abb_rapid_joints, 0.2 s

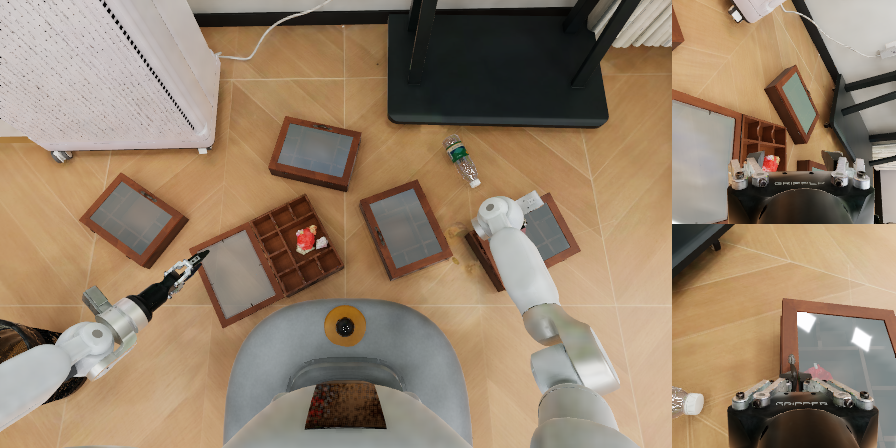R joints -45 64 3 50 85 -1 54, 510 -507 105, 27 -52 -81, -90 -43 -3, 8. L joints 77 -7 21 -95 -130 -2 29, 355 341 285, 69 -49 -54, 27 -53 81, 71. Camera 159 -2 1215, 29 2 -96, -1 -100 -2
T_ROB_R: MoveAbsJ [-45.1,64.1,2.9,50.5,84.7,-1.5,53.6], vmax, fine, tool0;
T_ROB_R: g_MoveTo 7.6;
T_ROB_L: MoveAbsJ [77.3,-7.0,21.1,-95.2,-130.3,-2.3,29.3], vmax, fine, tool0;
T_ROB_L: g_MoveTo 70.7;

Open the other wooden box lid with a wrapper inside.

T_ROB_R: MoveAbsJ [-54.6,57.0,7.8,67.2,89.0,-1.2,54.8], vmax, fine, tool0;
T_ROB_R: g_MoveTo 0.0;
T_ROB_L: g_MoveTo 71.0;
